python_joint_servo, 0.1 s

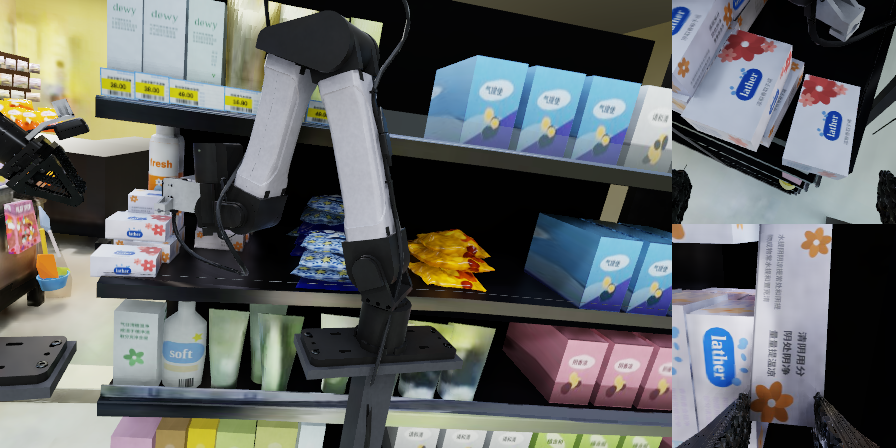R joints 46 110 33 70 49 -84, 375 -31 120, 99 -7 -8, 8 1 100, 32. L joints 19 99 67 -65 49 99, 301 195 121, 15 -75 -65, -98 -20 1, 94. Camera -415 -3 282, 92 -32 -24, -29 -95 14
right.servo_j([0.799, 1.928, 0.571, 1.215, 0.857, -1.467])
right.gripper.move(0.032)
left.servo_j([0.324, 1.729, 1.170, -1.141, 0.861, 1.731])
left.gripper.move(0.094)

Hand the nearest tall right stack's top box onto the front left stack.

right.servo_j([0.802, 1.924, 0.563, 1.234, 0.873, -1.465])
right.gripper.move(0.028)
left.servo_j([0.322, 1.732, 1.176, -1.146, 0.857, 1.732])
